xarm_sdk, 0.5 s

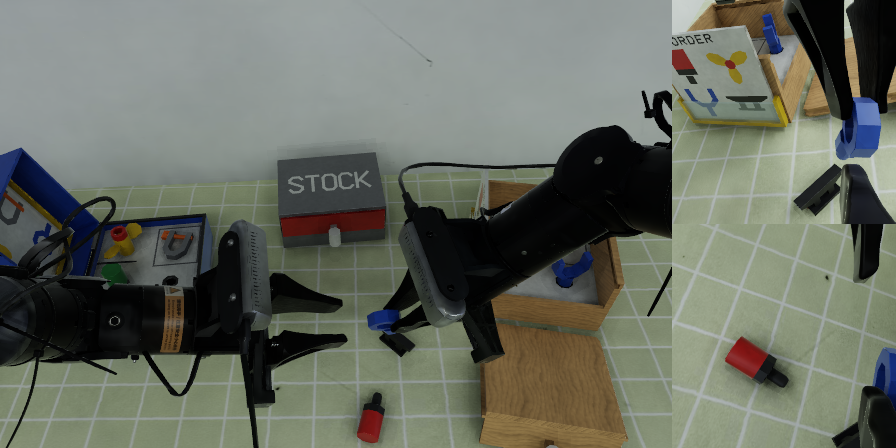R 320 -7 123, 1 64 -77, 94 25 22, 13. L 309 62 129, 20 -90 -39, -96 -10 -26, 27. Camera 24 42 581, 67 2 -74, -1 -100 -4
right.set_servo_cartesian([319.9, -6.8, 122.7, 164.1, -37.2, 114.4])
right.set_gripper_position(110)
left.set_servo_cartesian([308.6, 61.8, 129.1, -146.0, -62.0, -115.0])
left.set_gripper_position(230)

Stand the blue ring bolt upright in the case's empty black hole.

right.set_servo_cartesian([319.7, -6.6, 122.6, 164.1, -37.2, 114.5])
right.set_gripper_position(77)
left.set_servo_cartesian([316.2, 44.4, 118.9, -143.1, -61.5, -118.1])
left.set_gripper_position(225)
